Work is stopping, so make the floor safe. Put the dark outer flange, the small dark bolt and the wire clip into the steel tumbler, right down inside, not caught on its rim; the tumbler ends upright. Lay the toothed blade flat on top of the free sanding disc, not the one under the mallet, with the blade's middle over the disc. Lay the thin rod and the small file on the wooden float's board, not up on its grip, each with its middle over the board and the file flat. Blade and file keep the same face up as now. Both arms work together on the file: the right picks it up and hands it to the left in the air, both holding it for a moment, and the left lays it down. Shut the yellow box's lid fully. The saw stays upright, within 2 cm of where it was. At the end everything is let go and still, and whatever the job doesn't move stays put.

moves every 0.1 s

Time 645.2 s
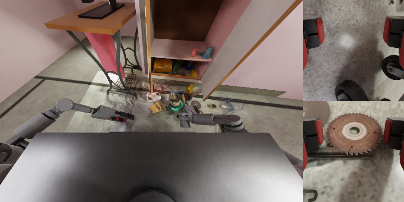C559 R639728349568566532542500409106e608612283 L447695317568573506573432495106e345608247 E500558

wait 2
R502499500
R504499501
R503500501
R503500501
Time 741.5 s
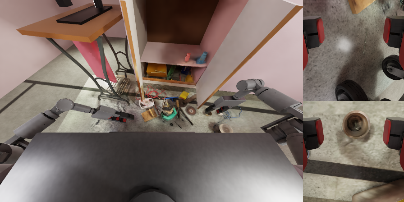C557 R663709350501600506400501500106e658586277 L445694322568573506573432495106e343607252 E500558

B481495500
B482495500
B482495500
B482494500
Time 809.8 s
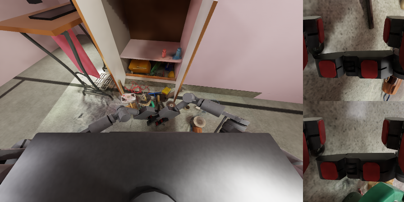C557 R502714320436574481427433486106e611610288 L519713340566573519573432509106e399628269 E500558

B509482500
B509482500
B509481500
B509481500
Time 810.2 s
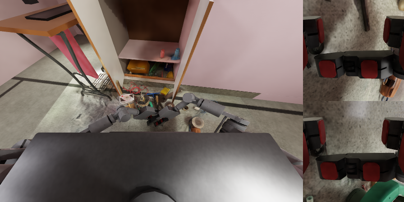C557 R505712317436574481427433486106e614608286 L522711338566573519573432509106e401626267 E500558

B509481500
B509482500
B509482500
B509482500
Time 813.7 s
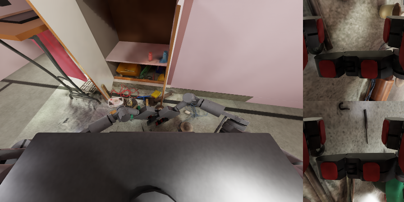C558 R502713312436574480427433486106e611608282 L519712333566573520573432509106e399626261 E500558

B505483500
B505483500
B505483500
B504487500
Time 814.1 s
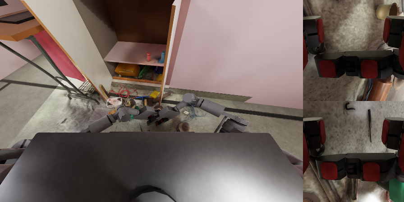C557 R501713318436574481426433487106e610608287 L518712339566573519573432508106e398626269 E500558

B503491500
B502495500
hold
hold
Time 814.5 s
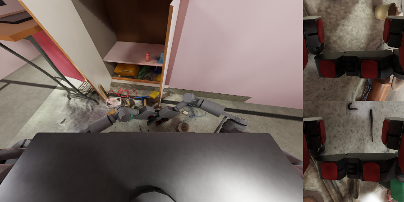C558 R507714315436574480427433486106e617610285 L524714336566573520573432509106e404628264 E500558

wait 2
R500502500 L500502500
R500504500 L500504500
R499503500 L501503500
R500503500 L501503500
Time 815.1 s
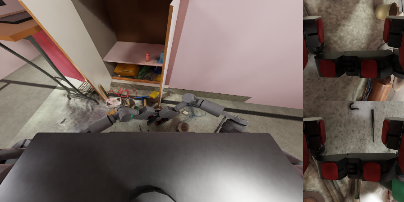C558 R507716315436575480427434486106e616610285 L524714336566573520573432509106e404628264 E500558

R500502499 L500501502
R500501497 L499500503
R500499497 L499499504
R501498496 L499499504
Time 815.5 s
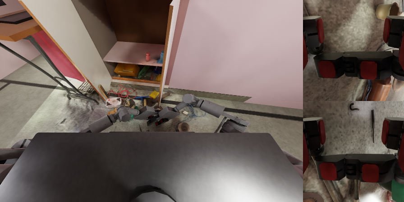C558 R507716315436575481427433485106e617611284 L524715336566573519573432510106e404628265 E500558

R501498496 L500498505
R501498496 L500497505
R501496496 L499494505
R501493496 L499492505
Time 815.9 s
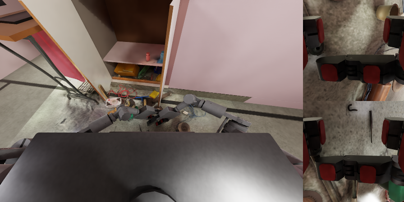C558 R507714314436574481427433484106e620611284 L524714337565573519573432510106e404627266 E500558

R503488487 L499487504
R505483479 L499482505
R505491487 L499490504
R504499496 L499497502
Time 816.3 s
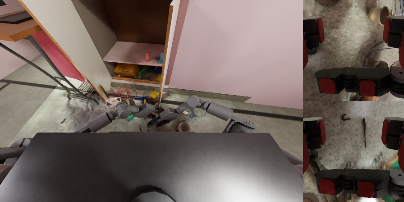C558 R508709309436574481427433484106e625611281 L524708338566573519572432510106e404627267 E500558

hold
hold
hold
hold
B497502500
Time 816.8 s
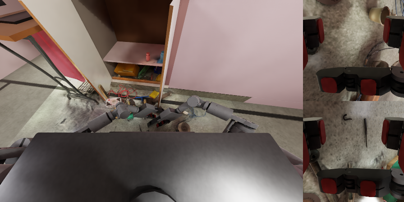C558 R509709309436574481427433485106e625611281 L524709338566573519572432510106e404627267 E500558

B493505500
B489509500
B486511500
B485513500
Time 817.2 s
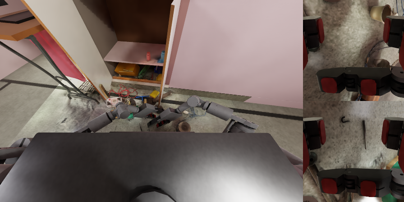C557 R501705310436574482427433485106e618607282 L517704340566573518573432510106e396622270 E500558

B484513500
B484513500
B484513500
B484513500
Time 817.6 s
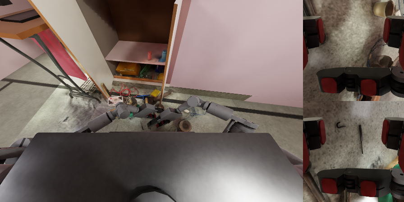C557 R504709313436574482427433486106e621612284 L520709342566573518573432510106e399627272 E500558

B484513500
B485513500
B485513500
B485513500
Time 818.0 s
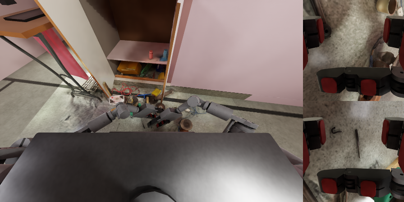C557 R504706306436574482427433485106e621608278 L520706335566573519573432510106e400624265 E500558

B484513500
B484513500
B484513500
B484513500
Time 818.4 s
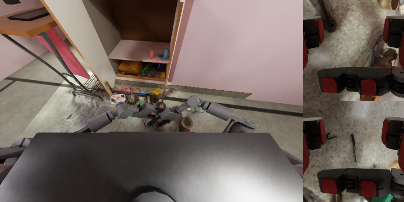C557 R505710310436574481427433485106e622612283 L520709340566573519572432511106e400627268 E500558

B484513500
B484513500
B484513501
B485513500
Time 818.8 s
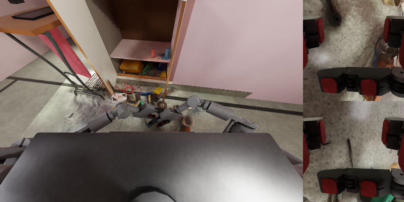C558 R505709309436574482427433486106e621611281 L520709339566573518573432510106e400627268 E500558

B485513500
B485513500
B484513500
B484513500
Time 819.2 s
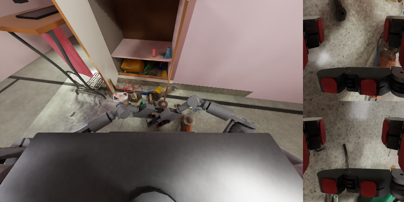C557 R495707314436574482427433486106e612609285 L511707343566573518573432509106e390625273 E500558

B484513500
B484513500
B485513500
B488510500
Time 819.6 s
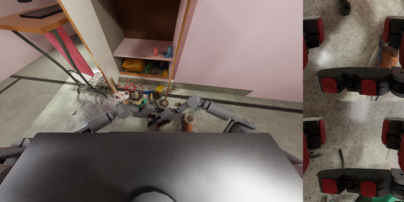C557 R496706310436574482427433486106e613609281 L512706340566573518573432509106e391624271 E500558

B492506500
B496503500
hold
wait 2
R498505501500503499500e501503496
